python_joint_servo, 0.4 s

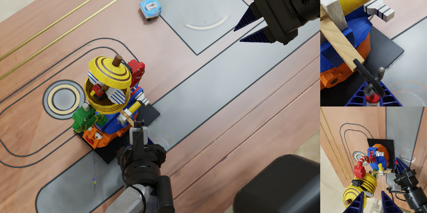R joints -91 -96 38 -93 -121 90 35, 397 -246 364, 40 37 -84, -91 7 -40, 24. L joints -55 54 -63 -126 17 59 29, 435 13 41, 68 -46 -58, -57 -82 -2, 17. Camera 142 183 1201, 26 -21 -94, -63 -78 0
right.servo_j([-1.595, -1.667, 0.666, -1.622, -2.107, 1.564, 0.607])
right.gripper.move(0.024)
left.servo_j([-0.957, 0.936, -1.099, -2.208, 0.299, 1.022, 0.508])
left.gripper.move(0.017)

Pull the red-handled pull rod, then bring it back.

right.gripper.move(0.023)
left.servo_j([-0.975, 0.951, -1.086, -2.243, 0.333, 1.055, 0.506])
left.gripper.move(0.000)
